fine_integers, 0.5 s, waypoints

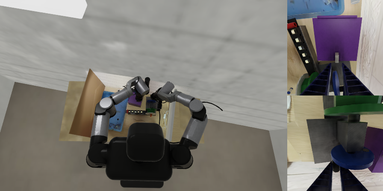R 433 -112 90, 0 17 -99, 2 99 17, 17. L 433 15 130, 1 7 -100, 97 -23 -1, 26. Camera 66 -12 1362, 30 0 -95, 2 -100 1
43275,-11172,8960,-244,-31275,-2646,1686,43324,1462,12972,-24293,-19168,-754,2565

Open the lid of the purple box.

43275,-11172,8961,-246,-31274,-2647,0,43409,1417,10069,-24376,-19125,-772,1912
